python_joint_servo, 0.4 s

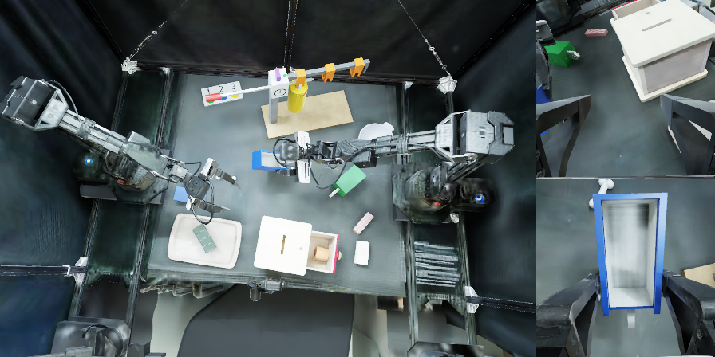R joints -7 6 35 2 -1 -16, 52 9 105, 7 75 -66, 98 7 18, 54. L joints -15 -25 66 -1 -15 16, -86 137 158, -24 -85 -46, -90 38 -23, 64. Camera -275 21 1054, 27 2 -96, 7 -100 0
right.servo_j([-0.127, 0.099, 0.609, 0.028, -0.018, -0.282])
right.gripper.move(0.054)
left.servo_j([-0.262, -0.434, 1.151, -0.011, -0.255, 0.285])
left.gripper.move(0.064)

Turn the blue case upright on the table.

right.servo_j([-0.128, 0.128, 0.398, 0.046, 0.394, -0.356])
right.gripper.move(0.013)
left.servo_j([-0.402, -0.392, 1.038, 0.059, 0.125, 0.184])
left.gripper.move(0.065)
